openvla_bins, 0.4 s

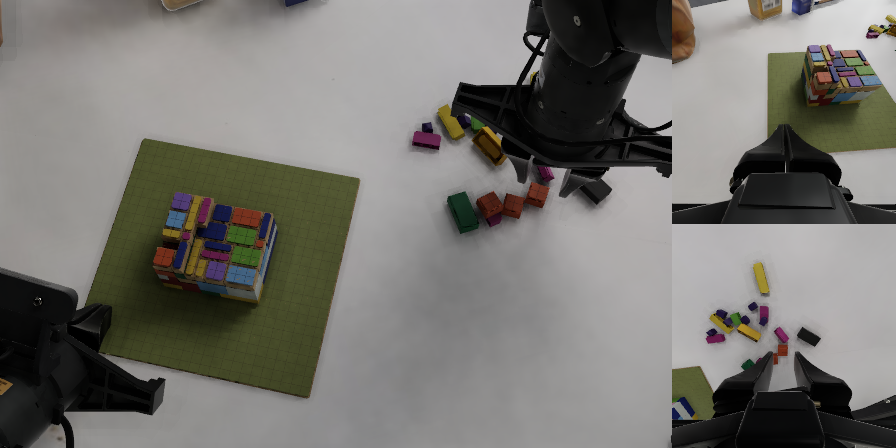R 169 -41 718, 4 41 91, 94 30 -18, 27. L -186 75 701, 23 -35 91, 96 26 -14, 0. Camera 688, -2 -40 -92

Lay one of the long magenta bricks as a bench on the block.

128 128 128 128 128 128 69 128 128 128 128 128 128 0
